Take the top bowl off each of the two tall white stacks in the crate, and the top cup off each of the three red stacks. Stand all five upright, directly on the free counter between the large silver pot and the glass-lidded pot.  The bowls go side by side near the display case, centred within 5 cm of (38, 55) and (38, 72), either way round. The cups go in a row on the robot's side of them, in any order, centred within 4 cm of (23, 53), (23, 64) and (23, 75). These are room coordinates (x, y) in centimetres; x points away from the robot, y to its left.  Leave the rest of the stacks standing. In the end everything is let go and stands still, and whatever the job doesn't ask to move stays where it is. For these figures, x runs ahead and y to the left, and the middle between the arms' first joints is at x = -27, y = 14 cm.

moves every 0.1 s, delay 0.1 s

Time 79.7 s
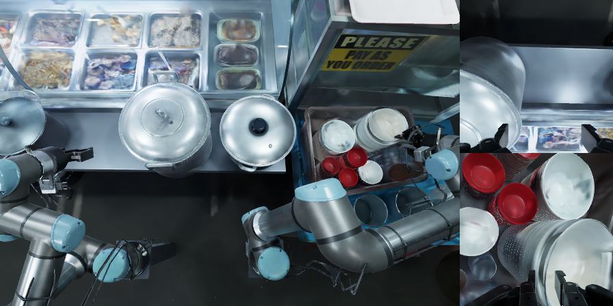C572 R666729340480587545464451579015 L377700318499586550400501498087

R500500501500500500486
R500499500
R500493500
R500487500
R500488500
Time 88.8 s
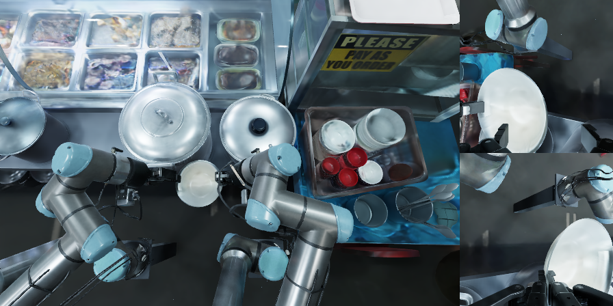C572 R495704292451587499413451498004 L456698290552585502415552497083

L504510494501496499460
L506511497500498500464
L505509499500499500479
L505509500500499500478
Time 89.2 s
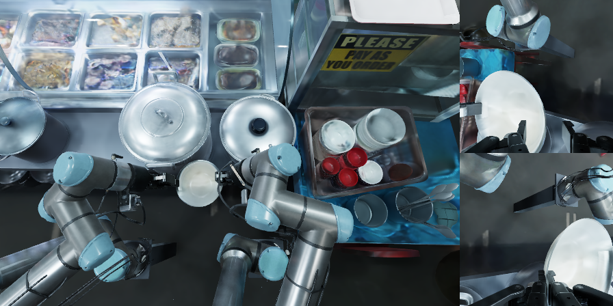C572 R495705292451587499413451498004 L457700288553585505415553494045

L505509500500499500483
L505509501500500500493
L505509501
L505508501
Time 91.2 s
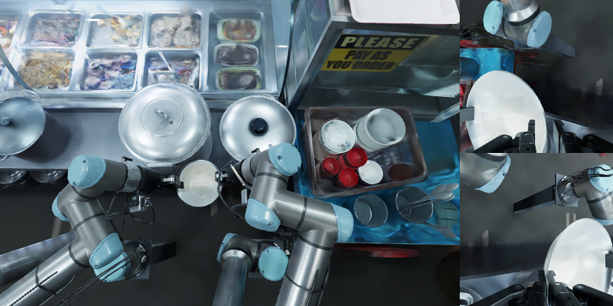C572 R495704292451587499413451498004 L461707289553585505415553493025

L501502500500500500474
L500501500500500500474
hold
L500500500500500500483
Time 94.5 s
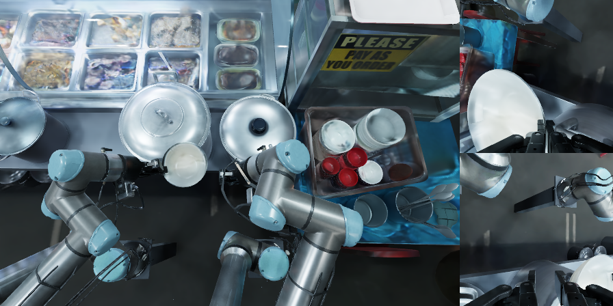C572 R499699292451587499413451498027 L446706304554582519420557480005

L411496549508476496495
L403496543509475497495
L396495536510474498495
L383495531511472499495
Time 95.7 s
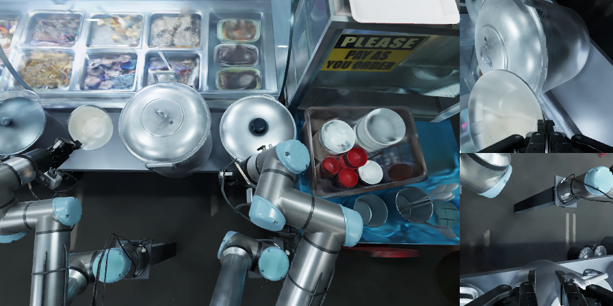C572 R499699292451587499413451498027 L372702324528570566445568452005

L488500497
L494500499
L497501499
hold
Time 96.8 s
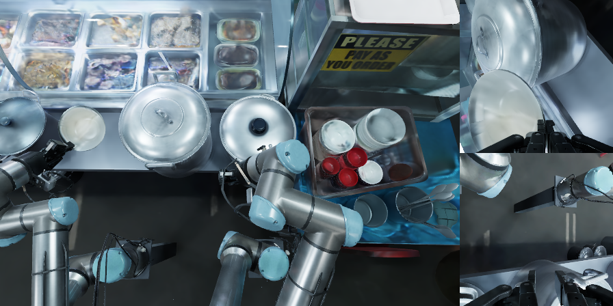C572 R499699292451587499413451498027 L367702323525569568446568451005

L472533545494494498495
L460549561492492498495
L448568573490489497495
L437588580488488497495
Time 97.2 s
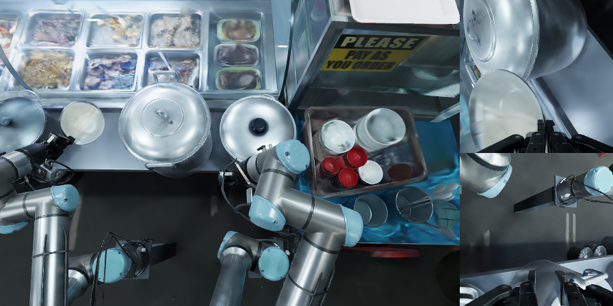C572 R499699292451587499413451498027 L362710332524572565449566445005

L448573563490490498495
L442587562489489497495
L438601559489488497495
L450583545491490497495
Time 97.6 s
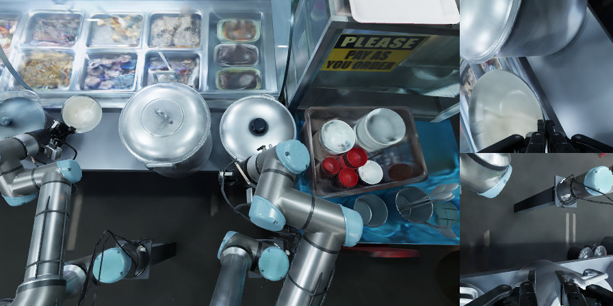C572 R499699292451587499413451498027 L347732351519578560457561434005

L444600544490489497495
L441612539490489497495
L453591529492491497495
L450601525491491497495
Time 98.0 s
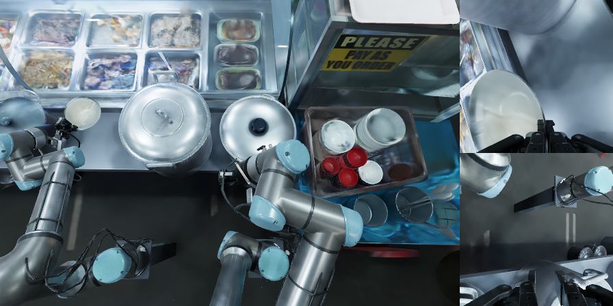C572 R499699292451587499413451498027 L335753360517582555464557426005

L452604518491491497495
L453606513491491497495
L458598508492492497495
L468578504494493498495
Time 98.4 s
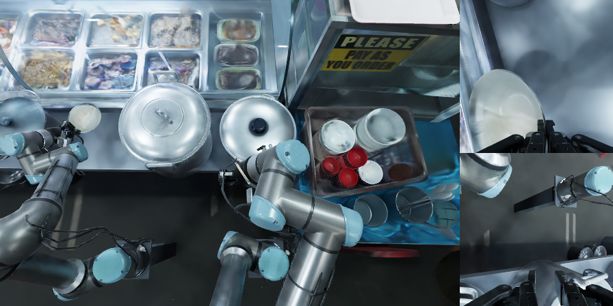C572 R499699292451587499413451498027 L322780365515586550472552419005

L479552502496495499495
L488531501498497500495
L493516501
L496507501
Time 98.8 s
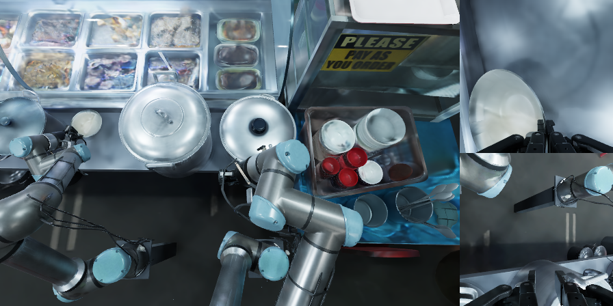C572 R499699292451587499413451498027 L317793365514587547476549417005

L498503501
hold
hold
hold
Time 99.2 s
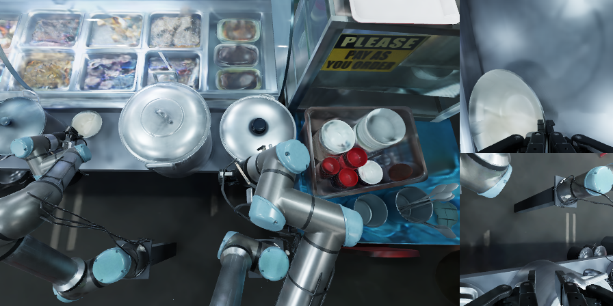C572 R499699292451587499413451498027 L317794366513587547476549416005

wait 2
R505502506500502500500
R517507522500508500500
R538514546500516499500
R565525572499526499500
R596535592499536499500
R584530577499531499500
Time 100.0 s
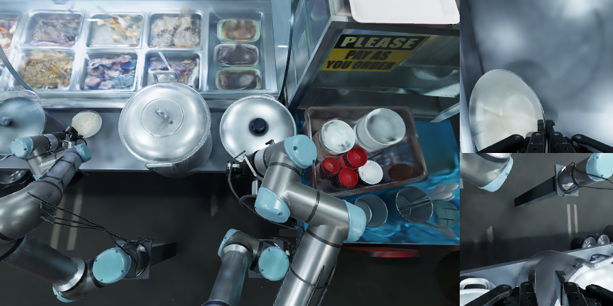C572 R509702304452588506413452511027 L317794366513587547476549416005

R609538582500537499500
R584529558500528500500
R612538562500535500500
R588530545500527500500
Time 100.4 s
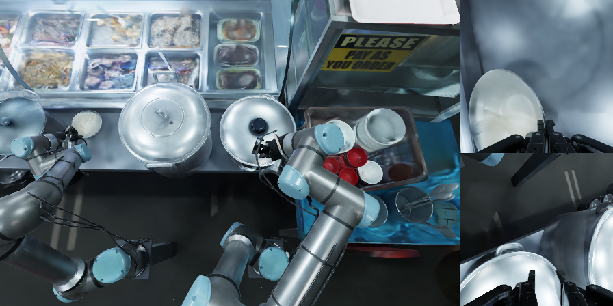C572 R532710322456588519419452535027 L317794366513587547476549416005

R620541547500536500500
R594532533500528500500
R625542531500536500500
R598533521500528500500
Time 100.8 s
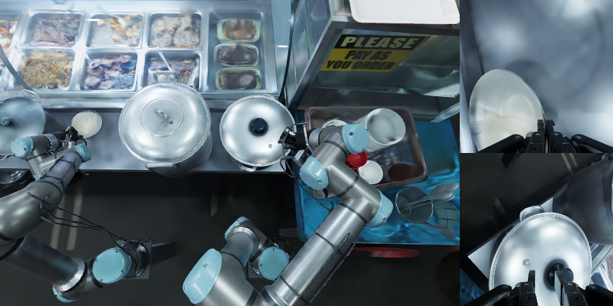C572 R557719333463588530431452555027 L317794366513587547476549416005

R625543515500535500500
R596533508500527500500
R617541500501532501500
R627546490501535501500
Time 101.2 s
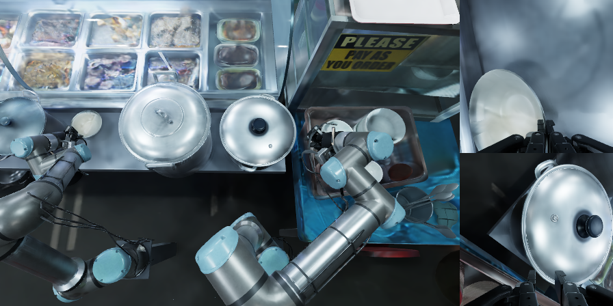C572 R583727337472588538447452571027 L317794366513587547476549416005

R603537489501529501500
R604539482501530501500
R592535478501526501500
R575529480501522501500
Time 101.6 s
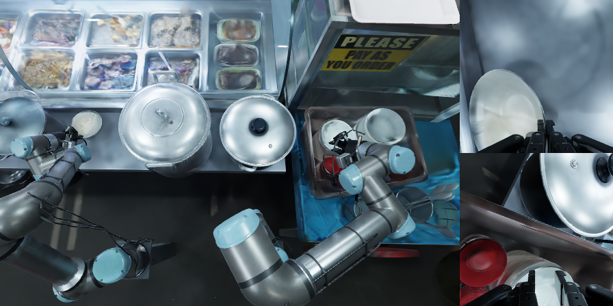C572 R607736334481588544465452580027 L317794366513587547476549416005

R552521484501515500500
R532513490501509500500
R516507494500505500500
R508504497
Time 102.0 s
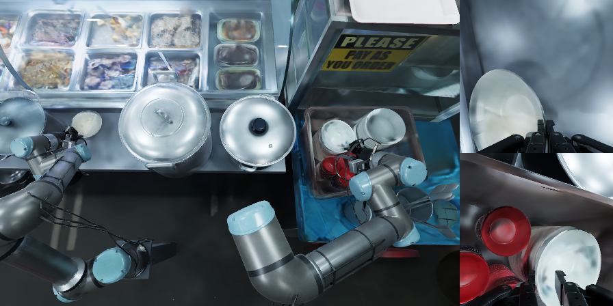C572 R622742330487587547477451584027 L317794366513587547476549416005

R503502499
R502502499
R501501500
hold
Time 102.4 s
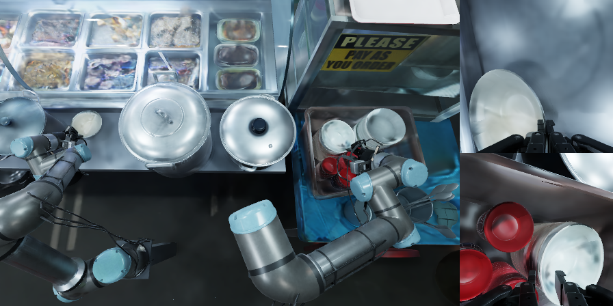C572 R623742330488587547478451584027 L317794366513587547476549416005

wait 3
R498505503 L500504500
R497510506 L500508500
R497515508 L500512500
R496518509 L500515500
R496520510 L500516500
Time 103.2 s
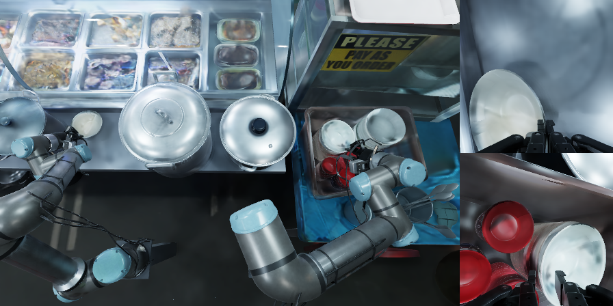C572 R623744331488587547479451585027 L317795366513587548476549417005

R496521511 L500515500
R497516509 L500512499
R498514508 L500511499
R498512507 L500510499
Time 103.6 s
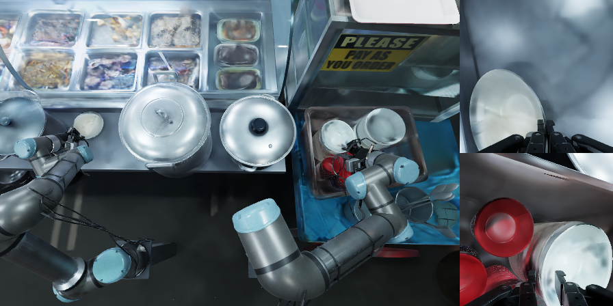C572 R622749334488587547479451585027 L317798366513587548476549417005

R499510505 L500509499
R499509505 L500509499
R499506503500500500474 L500506499499500499521
R499503502500500500474 L500504499499500499521
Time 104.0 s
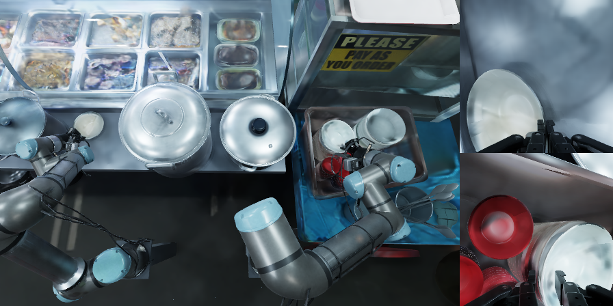C572 R622751335488587547479451585027 L317799366513587548476550417005

R499502501500500500474 L500504499499500499521
L500503499499500499521
R499500500500500500486 L500501499500500500516
R500499500 L499498499
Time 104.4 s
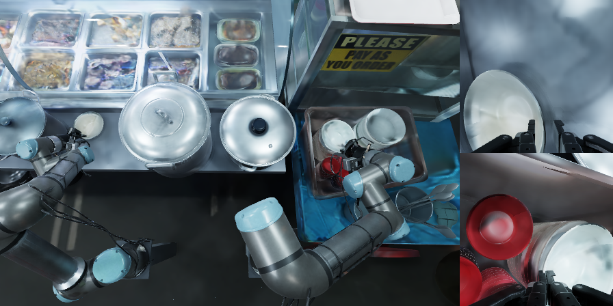C572 R622752335488587547479451585003 L317800366514587547476549416026

R500493500 L499493498
R500487500 L499488496
R500487500 L499488496
R500483500 L499488496
R499482499 L499490497
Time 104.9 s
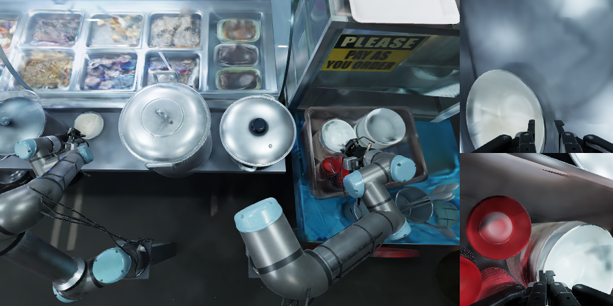C572 R622750335488587547479451585003 L317798365514587547476549416026

R498482499 L499491498
R498482499 L500492498
R498483499 L500492498
R499484500 L500493498
